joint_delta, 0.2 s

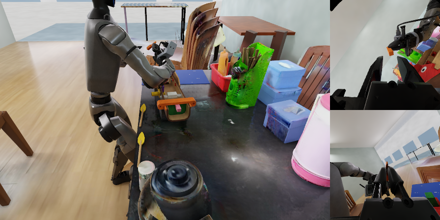R joints -46 -37 57 3 87 -5 54, 224 66 250, -4 89 46, 82 29 -49, 4. L joints 7 61 -28 -4 54 -42 70, 173 122 212, 55 -66 52, 1 -61 -79, 32. Camera -124 -886 519, 33 78 -54, 92 -39 0

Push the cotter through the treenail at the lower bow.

R490504492487501495498496 L471485478520467447506499
